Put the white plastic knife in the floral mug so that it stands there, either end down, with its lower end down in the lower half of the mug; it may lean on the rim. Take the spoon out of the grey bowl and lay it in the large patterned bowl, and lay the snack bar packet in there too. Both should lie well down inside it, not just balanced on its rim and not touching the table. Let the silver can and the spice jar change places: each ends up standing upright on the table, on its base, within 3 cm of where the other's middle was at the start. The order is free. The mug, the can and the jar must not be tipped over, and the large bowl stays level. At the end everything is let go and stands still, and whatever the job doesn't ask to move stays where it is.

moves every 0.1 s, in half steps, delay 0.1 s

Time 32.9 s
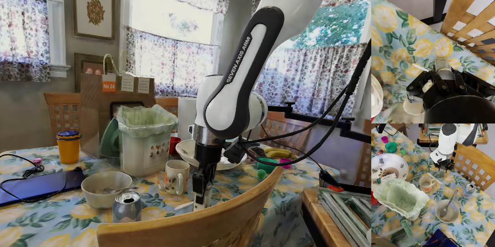C513 R520588394501600500458501409052e575431357

R501498498500500500516
R502498497500500500507
hold
R502482497
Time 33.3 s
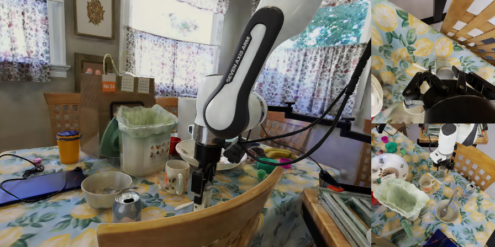C513 R519588394501600500458501409069e576431357

R502464497
R504424498500498500500
R507388498499494502500
R511388493499486504500
R517404488497480508500
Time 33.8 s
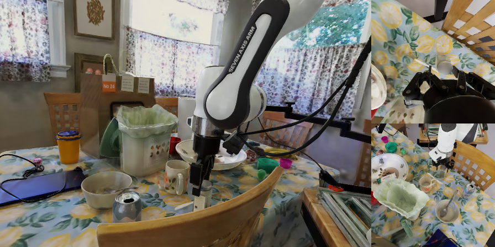C513 R516579397498600501461500408069e581427356

R527440495496470512500
R533468510497460513500
R538484533496450518500
R534492532498460516500
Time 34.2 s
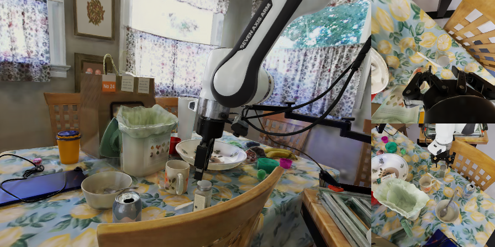C513 R517572399491600499478497403069e589423357

R534492537498456519500
R527492524499466514500
R527494527499460517500
R522496520499466514500
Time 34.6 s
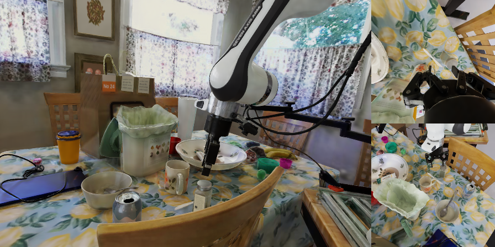C513 R521572406483598495497495400068e591423361

R523500529498458519500
R520500523499466514500
R515516530498458519500
R507520521496464515500
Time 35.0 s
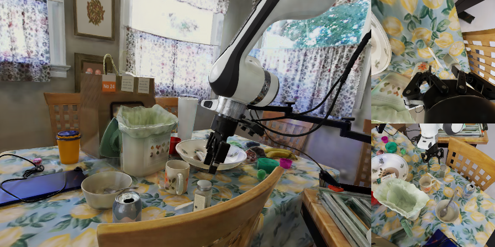C513 R524572411476597492515496401068e591424364

R505540529495454519500
R501550531495446522500
R497558533495440526500
R492554529494446523500
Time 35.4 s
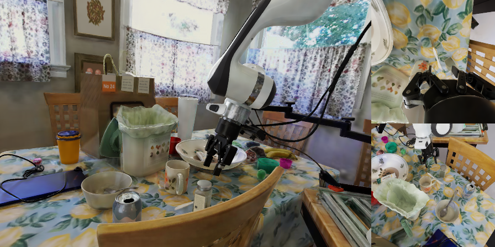C513 R526577415469594484539498408068e589426370

R489548524495454519500
R486536514496466515500
R485526503497476510500
R487514497497486508500
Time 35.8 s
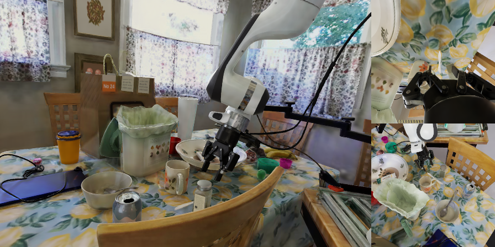C513 R526584419465591477556501417068e586431378

R489506494496492505500
R492500494496496502500
R495498493
R496498492
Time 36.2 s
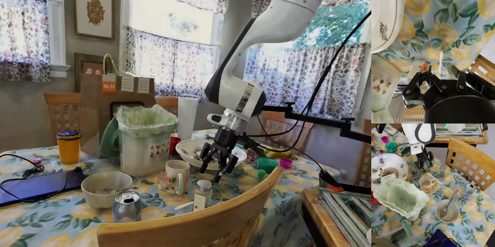C513 R525585419465591477558502419068e585432379

R497498490
R499498492
R499498494
R499498494
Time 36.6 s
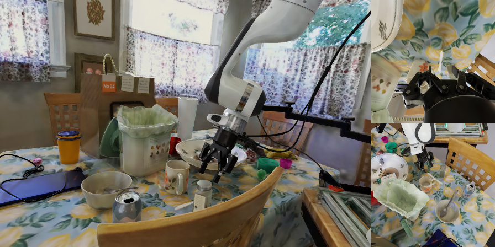C513 R525585419465590476558501419068e585432379

R499498494
R501498496
hold
hold
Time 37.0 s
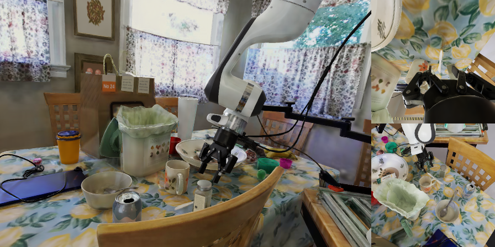C513 R524584418464590475559501419068e585432379

hold
hold
hold
R492514494500508500462
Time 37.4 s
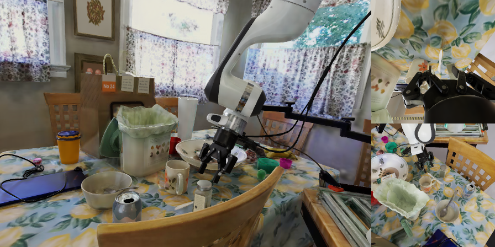C513 R524584418464590475559500419068e585432379

R483528486500516500462
R467554477500526500465
R455576473501532498475
R460580476504524498486
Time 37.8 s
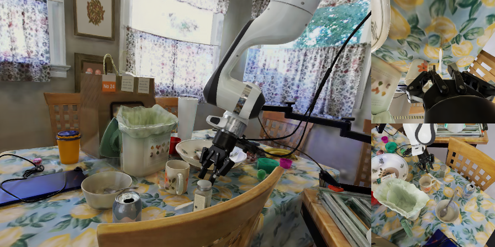C513 R521588415461589477550499414034e583435381

R467578484505514497500
R478560495505508497500
R486544504507504498500
R492528507506504499500
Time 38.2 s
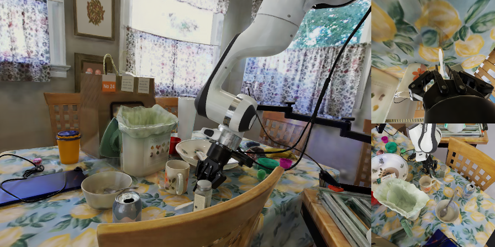C513 R518597413461589478546498411031e577440384

R495520503506502499500
R498516503506502499500
R499516502506502499500
R499516502506502499500
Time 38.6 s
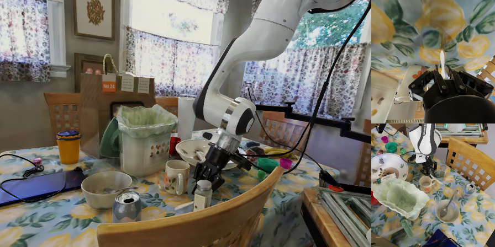C513 R517599413460589478546499411031e576442385

R499516502507502498500
R499514502505502497500
R500514500505502497500
R500514500504502498500
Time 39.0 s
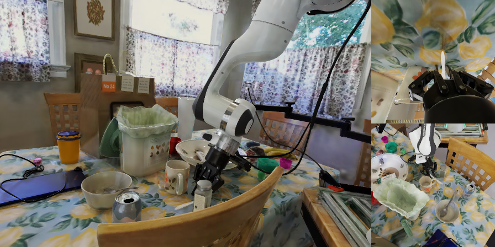C513 R517600413460589478546499411031e575443385

R500514500504502498500
R500512500506502499500
R500510500506502499500
R500508500506502499500
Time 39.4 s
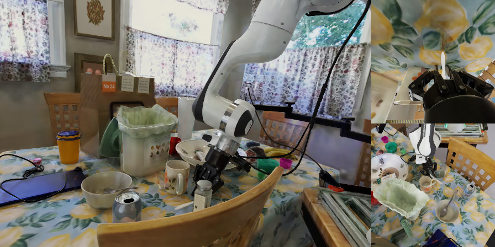C513 R517600413460589478546499411031e575443386

R500508500505502497500
R500508500505502497500
R500508500505504497500
R501508498505504497500
R501508498505502497500
R501508498
R501508498
R501508498
R501508498
R500506497
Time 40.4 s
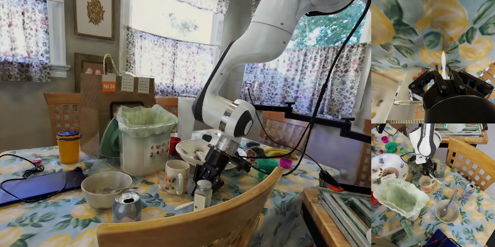C513 R517601414461590479546500411031e575443385

R500506497
R501506498
R502506497
R502506497500500500470
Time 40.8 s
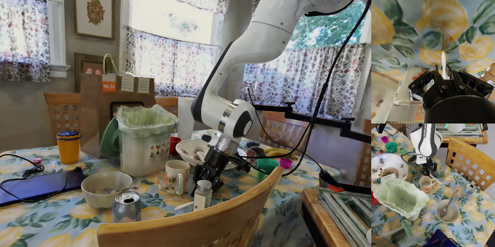C513 R517601414461590480545500411031e575443385

R502506497500500500470
R502506497500500500472
R505500497500500500483
R505500497500500500488
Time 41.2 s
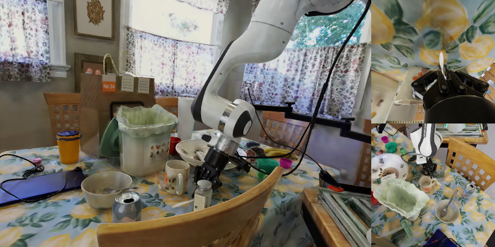C513 R516600414461590481545500411013e575443385

R505500497500500500488
R505500497500500500488
R505500497
R505500497
R505500497
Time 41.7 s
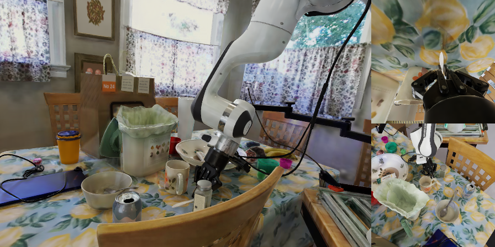C513 R516600414461590481545500411013e575443385

R505500497
R511482493
R516462490
R525424481
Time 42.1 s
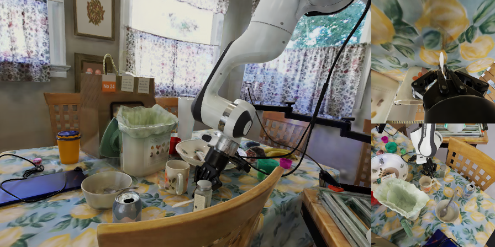C513 R517600413461590481545500411013e576442384

R529388477
R527380475
R525382474
R521414476
